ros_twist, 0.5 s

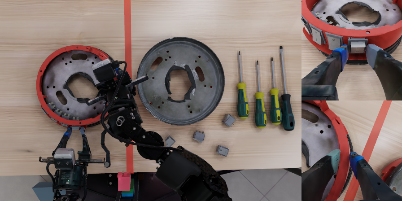R 377 36 70, 65 20 -73, 37 -92 8, 13. L 221 138 59, 92 -4 -39, -4 -100 -1, 25. Camera 296 -39 808, 0 -4 -100, -2 -100 4

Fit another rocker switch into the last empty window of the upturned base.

right_twist: {linear: {x: 0.000, y: 0.000, z: 0.000}, angular: {x: 0.00, y: 0.01, z: 0.00}}
right_gripper: {position: 0.000}
left_twist: {linear: {x: -0.036, y: 0.016, z: 0.002}, angular: {x: -0.01, y: -0.03, z: -0.10}}
left_gripper: {position: 0.028}
